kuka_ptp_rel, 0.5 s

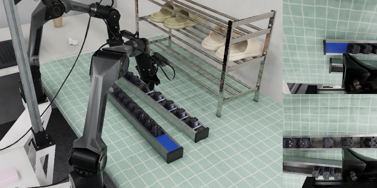R joints 40 123 -101 -9 56 41, 400 -9 91, 30 7 -95, 6 -100 -5, 0. L joints -3 109 -84 0 63 -9, 392 271 99, 8 0 -100, 6 -100 1, 0. Camera -214 -938 777, 44 72 -54, 85 -52 0

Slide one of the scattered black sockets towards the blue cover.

R: PTP_REL {A1 0.81, A2 1.44, A3 -1.74, A4 -1.02, A5 -0.22, A6 1.20}
L: PTP_REL {A1 0.60, A2 0.46, A3 -0.64, A4 -0.06, A5 0.18, A6 0.63}
